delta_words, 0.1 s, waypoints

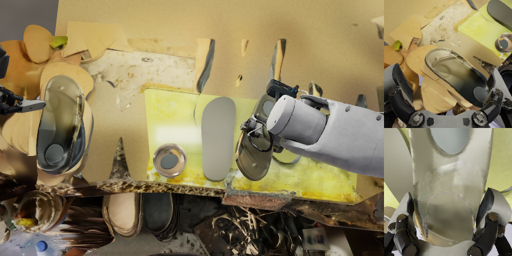R 224 800 323, -4 95 29, 92 15 -35, 98. L -301 617 353, 61 56 56, 68 0 -73, 121. Camera 868, 5 92 39, 100 -6 0

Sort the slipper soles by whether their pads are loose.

R left 60 up 17 near 11 tipnear 3 cw 12 tipleft 11 close 38 L right 0 tipaway 0 open 1
